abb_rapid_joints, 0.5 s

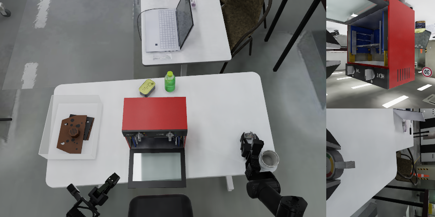R joints -21 -49 68 -59 -76 -31 -17, 520 -462 28, 92 -19 -34, -20 -98 0, 47. L joints 38 75 -25 -123 129 -9 -38, 304 193 193, 74 -67 0, 0 0 100, 19. Camera 49 -25 1329, 45 0 -89, -5 -100 -2
T_ROB_R: MoveAbsJ [-20.5,-48.6,68.0,-59.1,-75.7,-31.4,-16.6], vmax, fine, tool0;
T_ROB_R: g_MoveTo 46.7;
T_ROB_L: MoveAbsJ [38.0,74.5,-24.8,-123.1,129.1,-8.5,-37.9], vmax, fine, tool0;
T_ROB_L: g_MoveTo 18.8;

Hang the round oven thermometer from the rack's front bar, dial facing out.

T_ROB_R: MoveAbsJ [-19.0,-56.2,68.5,-71.9,-74.8,-30.8,-23.0], vmax, fine, tool0;
T_ROB_R: g_MoveTo 1.6;
T_ROB_L: g_MoveTo 19.6;
